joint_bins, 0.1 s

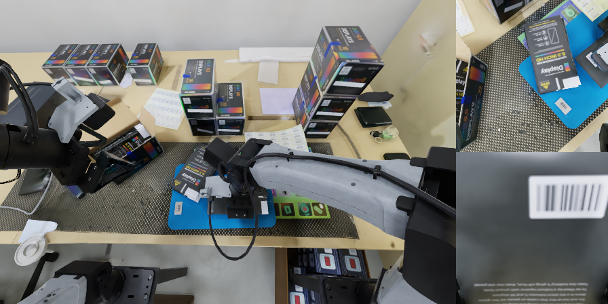R joints 53 115 81 -52 -1 -39, 226 1 27, 2 7 -100, 100 4 3, 92. L joints 0 63 76 -75 20 32, 234 252 263, 44 -34 -83, -61 -79 0, 97. Camera 61 11 560, 52 4 -85, 4 -100 -2

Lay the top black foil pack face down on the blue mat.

128 128 128 128 128 128 255 128 128 128 128 128 128 255
